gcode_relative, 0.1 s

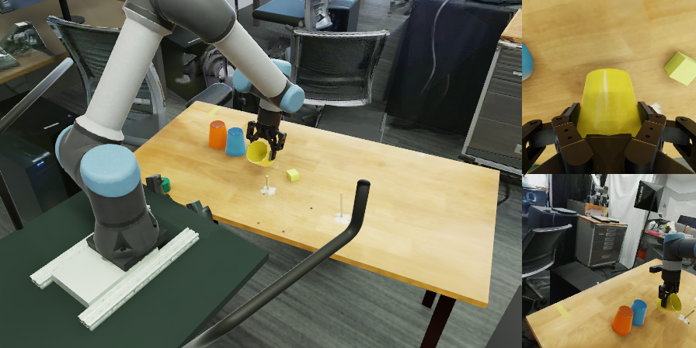R 546 -6 73, -31 0 -95, 0 -100 0, 66. Camera -427 -711 909, 64 47 -61, 59 -81 0

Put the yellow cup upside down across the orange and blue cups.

G91 G1 X1.9 Y2.8 Z2.2 A0.1 B-4.2 C0.0 S26.3
